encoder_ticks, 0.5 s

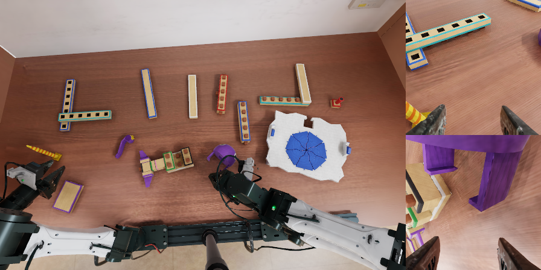R joints 56 63 15 3 3 94, 162 -19 56, 43 56 -71, -44 -56 -70, 46. L joints 73 120 73 -63 64 116, 237 502 82, 81 -41 -42, -48 -87 -7, 41. Camera 72 31 786, 32 -2 -95, -7 -100 0
2687,2760,2223,2078,2085,3118,46,2875,3410,2875,1335,2774,3373,41

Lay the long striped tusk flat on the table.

2687,2760,2223,2078,2085,3118,47,2941,3541,3020,1354,2898,3290,40
